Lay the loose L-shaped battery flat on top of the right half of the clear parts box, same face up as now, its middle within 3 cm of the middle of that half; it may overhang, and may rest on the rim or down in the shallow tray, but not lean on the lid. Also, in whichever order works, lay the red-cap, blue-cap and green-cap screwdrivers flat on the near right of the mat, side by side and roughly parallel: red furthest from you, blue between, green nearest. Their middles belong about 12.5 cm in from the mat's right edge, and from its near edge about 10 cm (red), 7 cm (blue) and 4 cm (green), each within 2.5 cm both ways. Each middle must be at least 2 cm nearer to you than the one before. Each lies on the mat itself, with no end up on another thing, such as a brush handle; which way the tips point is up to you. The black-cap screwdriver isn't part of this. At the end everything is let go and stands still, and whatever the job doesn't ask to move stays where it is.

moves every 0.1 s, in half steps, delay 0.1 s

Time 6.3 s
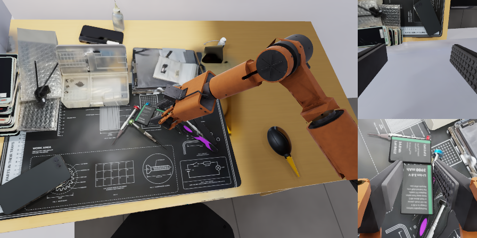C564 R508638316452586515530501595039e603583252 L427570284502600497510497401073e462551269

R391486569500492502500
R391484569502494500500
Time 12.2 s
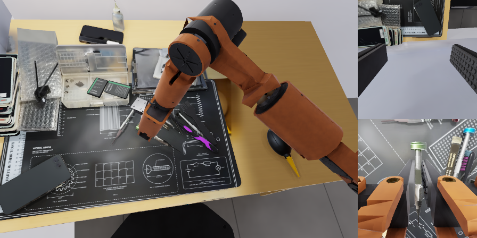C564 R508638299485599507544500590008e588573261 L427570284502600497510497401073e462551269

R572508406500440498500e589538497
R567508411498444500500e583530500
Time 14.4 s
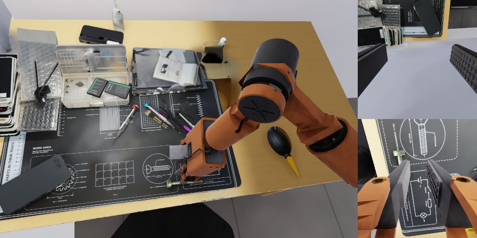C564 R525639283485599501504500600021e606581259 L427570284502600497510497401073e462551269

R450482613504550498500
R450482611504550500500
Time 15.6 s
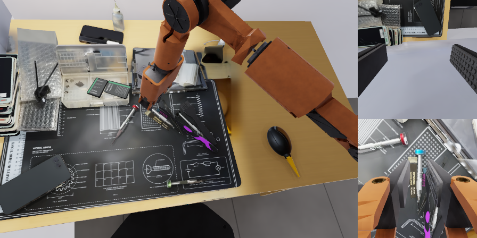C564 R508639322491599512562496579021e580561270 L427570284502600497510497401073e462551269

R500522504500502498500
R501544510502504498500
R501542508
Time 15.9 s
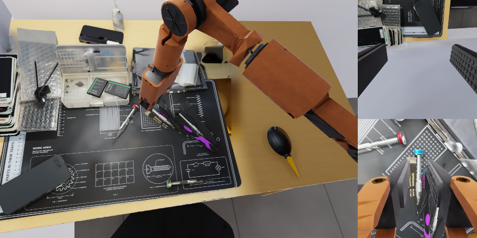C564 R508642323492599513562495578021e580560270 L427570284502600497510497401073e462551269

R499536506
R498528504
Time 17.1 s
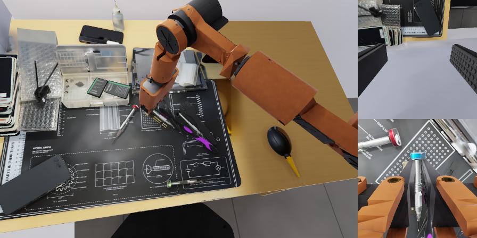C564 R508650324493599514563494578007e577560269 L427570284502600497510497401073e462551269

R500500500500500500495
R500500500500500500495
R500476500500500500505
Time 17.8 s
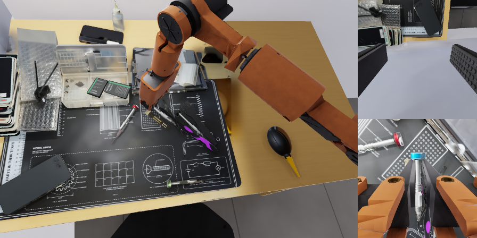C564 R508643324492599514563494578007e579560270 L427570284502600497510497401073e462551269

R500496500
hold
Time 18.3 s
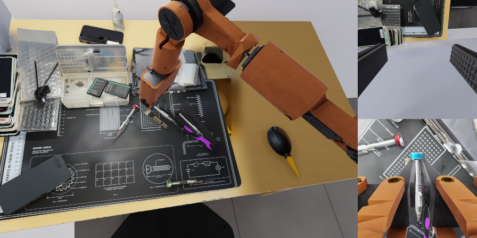C564 R508641323492599514562494578007e580561270 L427570284502600497510497401073e462551269

R524486436500466500500
R536500406500448500500
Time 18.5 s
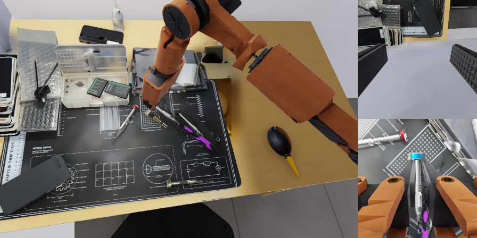C564 R510638320491599514555493583007e583564269 L427570284502600497510497401073e462551269

R544510388498442500500
R542508384498440500500
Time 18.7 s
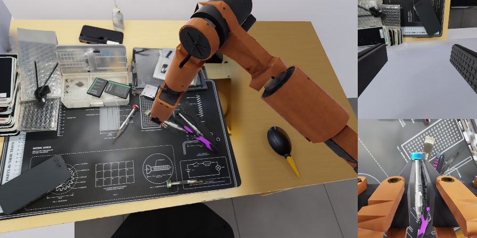C564 R513638309488599512536493593007e591571266 L427570284502600497510497401073e462551269

R541506390498444500500
R539506398500446500500
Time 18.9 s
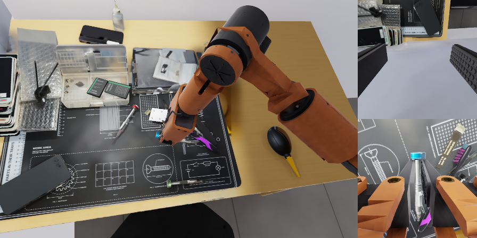C564 R517639297486599509515494599007e598576262 L427570284502600497510497401073e462551269

R529524425500460500500
R520540448498474498500
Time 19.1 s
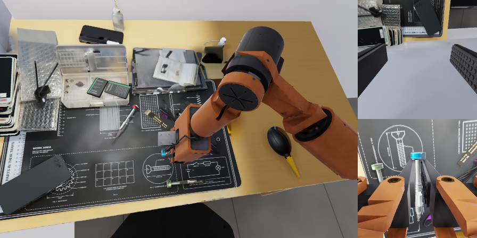C564 R521640287485599506496494600007e604580260 L427570284502600497510497401073e462551269

R511542475500488500500
R503538492
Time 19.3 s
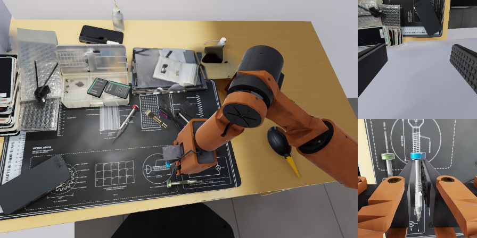C564 R523644283485599504488494599007e607582258 L427570284502600497510497401073e462551269

R500530500
R500522500
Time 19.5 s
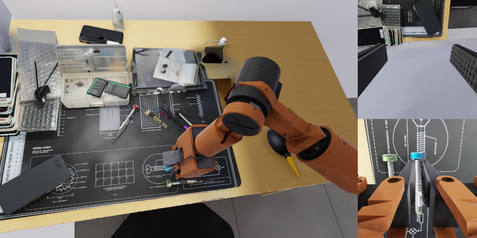C564 R523648282484599504488494599007e608583257 L427570284502600497510497401073e462551269

R500512500500500500519
R500504500500500500519
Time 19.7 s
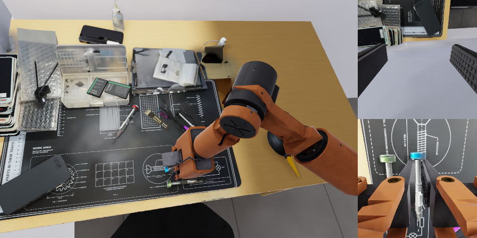C564 R523650282484599504488494599009e608583256 L427570284502600497510497401073e462551269

R500500500500500500515
hold
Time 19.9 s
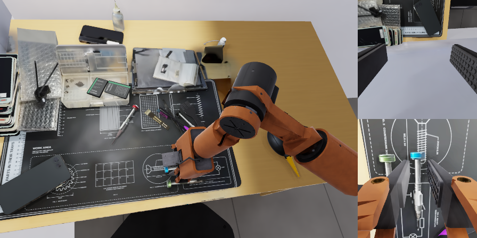C564 R523650282484599504488494599023e608583256 L427570284502600497510497401073e462551269

hold
hold
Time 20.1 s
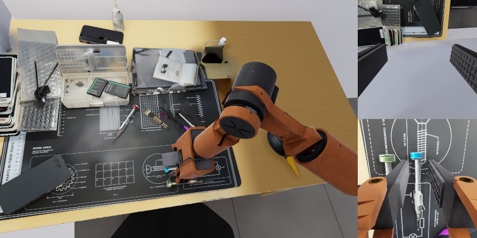C564 R523650282484599504488494599024e608583256 L427570284502600497510497401073e462551269

R504474498
R508450499
R492448519494534503500
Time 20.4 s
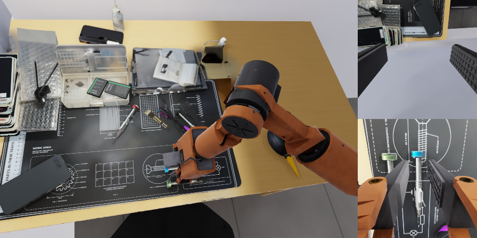C564 R523647282485599504488494599024e608583257 L427570284502600497510497401073e462551269

R475454537489568507500
R464470544489578509500
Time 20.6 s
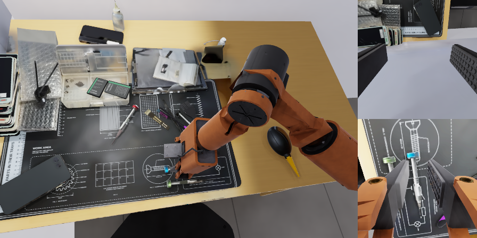C564 R522641285483599504506497600024e605582257 L427570284502600497510497401073e462551269

R460484548487580510500
R460490548487582510500
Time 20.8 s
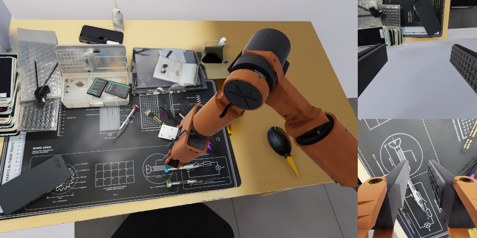C564 R519639290482598505536502593024e601581256 L427570284502600497510497401073e462551269

R460490548487582510500
R460490548487582510500
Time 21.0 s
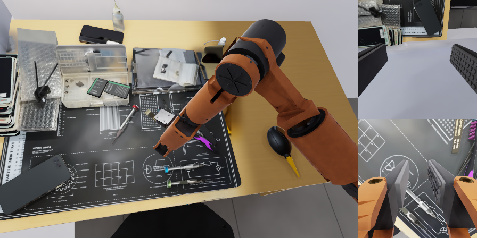C564 R515638295480598506564508577024e595580254 L427570284502600497510497401073e462551269

R460490550489582511500
R460490550489582511500e461476507
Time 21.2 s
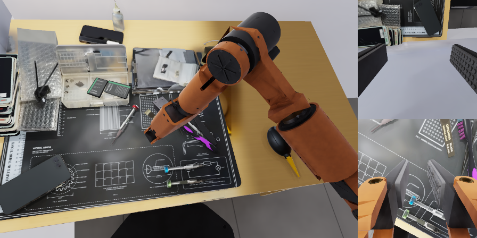C564 R511637300478597508584514552024e590578253 L427570284502600497510497401073e462551269

R460490548487582510500e462472516
R460490552487582510500
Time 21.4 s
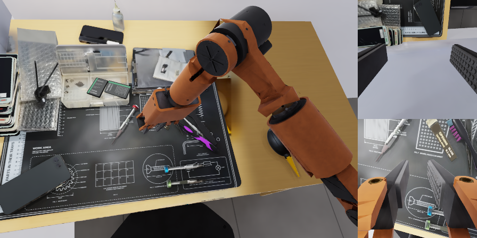C564 R507637305478597511596520522024e586576253 L427570284502600497510497401073e462551269

R458492551489580511500
R460504544491568509500
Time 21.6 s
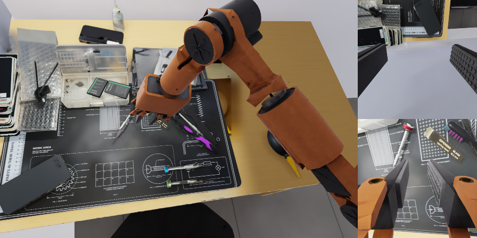C564 R503636310478597513597524490024e581572254 L427570284502600497510497401073e462551269

R465514538491556507500e473464525
R479520522496530503500e491478527
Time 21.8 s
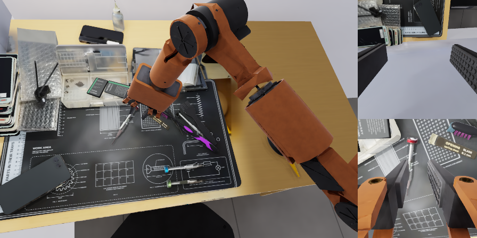C564 R499637315478596515590526465024e577569255 L427570284502600497510497401073e462551269

R490520513
R496514503
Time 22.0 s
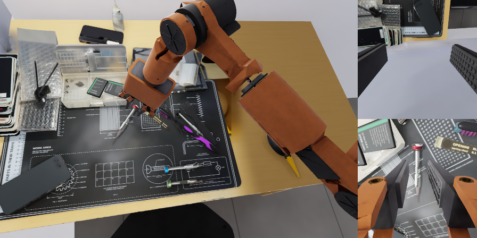C564 R497639317479596516587526458024e576567258 L427570284502600497510497401073e462551269

hold
hold
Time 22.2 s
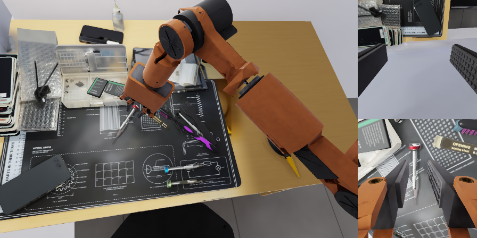C564 R497641317479597516587526458024e576567258 L427570284502600497510497401073e462551269

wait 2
R494518503498500502500
R485536506
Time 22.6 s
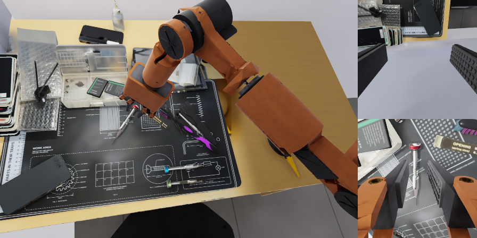C564 R497641317479596516587526458024e576566258 L427570284502600497510497401073e462551269

R485536506498500502500
R487526507
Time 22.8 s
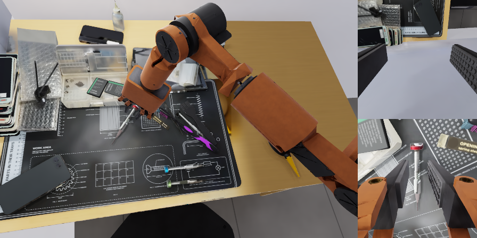C564 R495645318478596515587526458024e575565259 L427570284502600497510497401073e462551269

R491522505e502494514
R494520503e505496513
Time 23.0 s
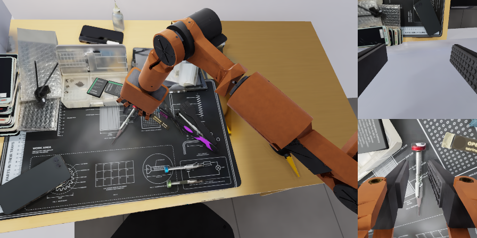C564 R494648318478596514587526458024e574564260 L427570284502600497510497401073e462551269

R498510502500500500495
R500504500500500500495
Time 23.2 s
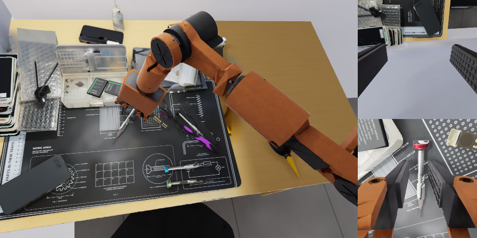C564 R493650318478596514587526458024e574563261 L427570284502600497510497401073e462551269

R500502500500500500495
R500500500500500500491
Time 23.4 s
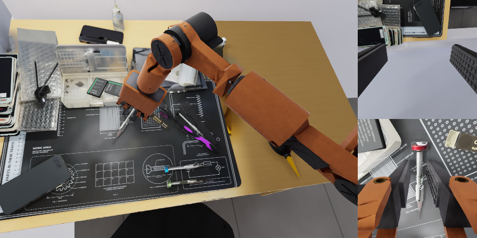C564 R493650319478596514587526458020e574563261 L427570284502600497510497401073e462551269

R500500500500500500495
R500500500500500500492
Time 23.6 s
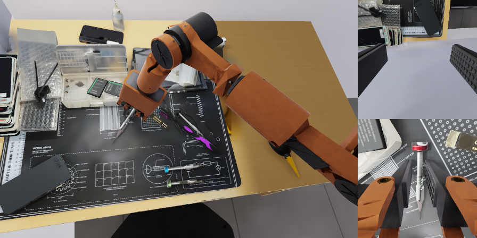C564 R493650319478596514587526458014e574563261 L427570284502600497510497401073e462551269

R500500500500500500495
R500500500500500500495
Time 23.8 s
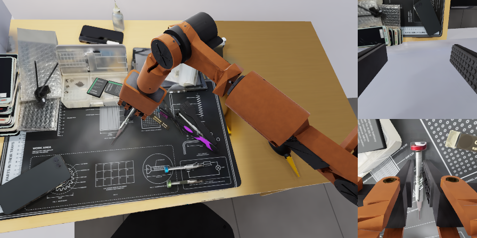C564 R493650319478596514587526458010e574563261 L427570284502600497510497401073e462551269

R500500500500500500495
R500500500500500500495
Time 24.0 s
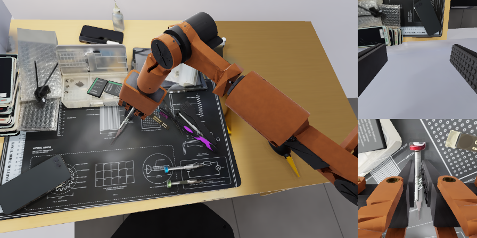C564 R493650319478596514587526458008e574563261 L427570284502600497510497401073e462551269

R500500500500500500495
R502478498500500500505
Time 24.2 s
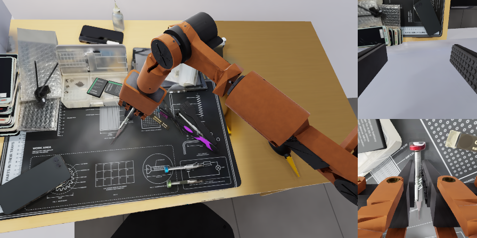C564 R493650319478596514587526458008e574563261 L427570284502600497510497401073e462551269

R504456497
R504458497
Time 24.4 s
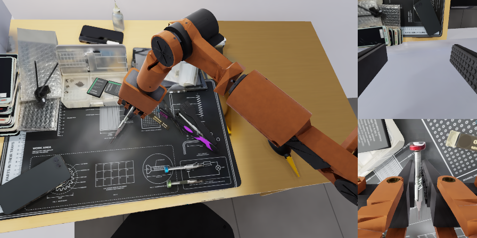C564 R493647319477596515587527458008e574563261 L427570284502600497510497401073e462551269

R506470499
R504484500e513502512
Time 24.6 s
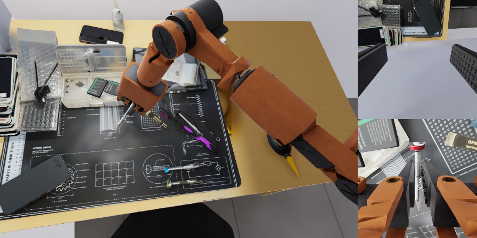C564 R493642318477596515587527458008e575564261 L427570284502600497510497401073e462551269

R502496500e511502511
hold
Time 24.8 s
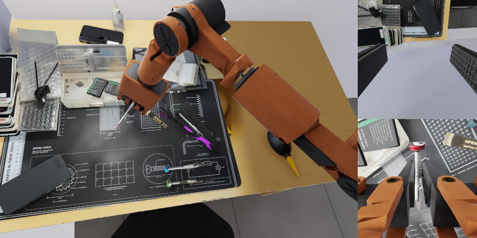C564 R494641318477596515587527458008e576564262 L427570284502600497510497401073e462551269

hold
hold
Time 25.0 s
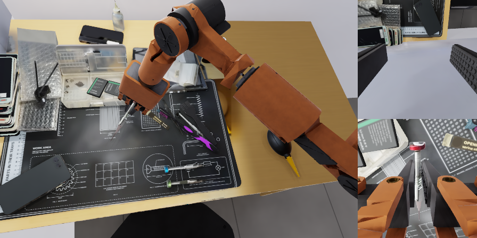C564 R494642318477596515587527458008e577564263 L427570284502600497510497401073e462551269

R507488491500482500500
R516478484500464502500
R530488471500438502500
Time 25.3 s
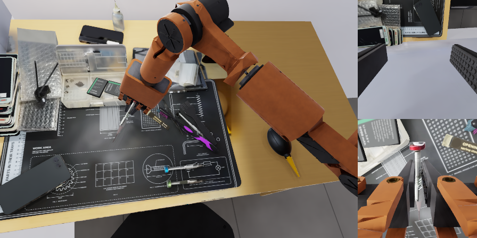C564 R495639317476596513590527467008e579565263 L427570284502600497510497401073e462551269

R541500461500418500500
R545504459498414500500
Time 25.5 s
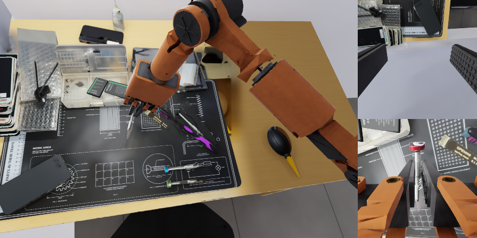C564 R498638314473596506596528493008e583567265 L427570284502600497510497401073e462551269

R543504459498414500500
R543502461500414500500
